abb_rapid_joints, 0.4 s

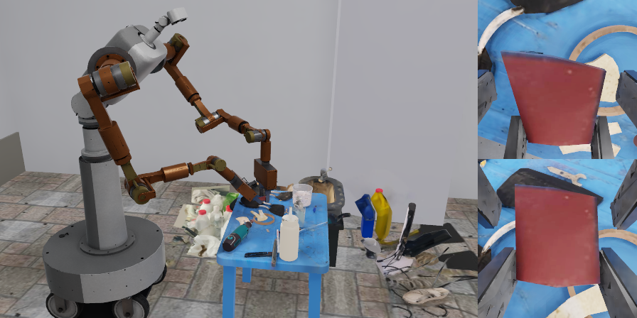R joints 155 -98 -104 -75 -11 49 10, 467 -5 76, 64 29 -71, 42 -91 1, 36. L joints -7 106 -51 -39 -20 88 -79, 496 10 84, 0 0 -100, 42 -91 0, 57. Camera 571 -1777 910, -10 93 -34, 99 10 0
T_ROB_R: MoveAbsJ [154.5,-97.6,-103.7,-74.9,-10.7,49.3,10.1], vmax, fine, tool0;
T_ROB_R: g_MoveTo 36.1;
T_ROB_L: MoveAbsJ [-7.3,105.7,-51.0,-39.0,-20.3,88.4,-78.7], vmax, fine, tool0;
T_ROB_L: g_MoveTo 57.3;

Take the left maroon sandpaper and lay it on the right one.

T_ROB_R: g_MoveTo 28.6;
T_ROB_L: MoveAbsJ [-8.0,105.2,-51.5,-40.8,-20.6,90.5,-78.7], vmax, fine, tool0;
T_ROB_L: g_MoveTo 57.4;
